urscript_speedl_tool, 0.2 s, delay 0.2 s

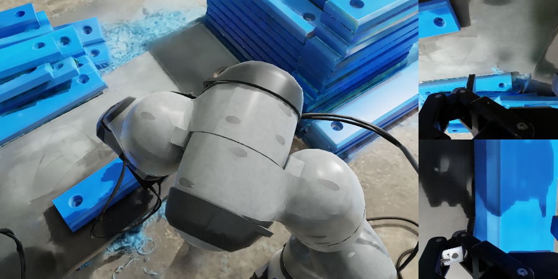R -196 903 523, -45 88 16, -59 -42 69, 87. L -460 572 223, -23 89 40, -87 -1 -49, 88. Camera 937, 0 83 56, 100 0 0

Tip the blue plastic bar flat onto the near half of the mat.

speedl(in_tool([0.000, 0.003, -0.001, 0.00, 0.00, 0.00]), a=5) # right
rq_move(2) # right
speedl(in_tool([0.000, 0.000, 0.000, 0.00, 0.00, 0.00]), a=5) # left
rq_move(0) # left
